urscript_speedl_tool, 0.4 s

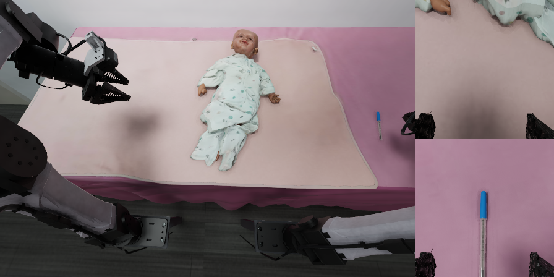R 626 436 254, 21 70 68, 95 1 -30, 59. L -236 359 313, 67 72 19, 28 -1 -96, 59. Camera 561, -1 91 41, 100 1 0

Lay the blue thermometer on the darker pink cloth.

speedl(in_tool([-0.001, 0.000, 0.001, 0.00, 0.00, 0.00]), a=5) # right
rq_move(93) # right
speedl(in_tool([0.000, 0.000, 0.000, 0.00, 0.00, 0.00]), a=5) # left
rq_move(93) # left
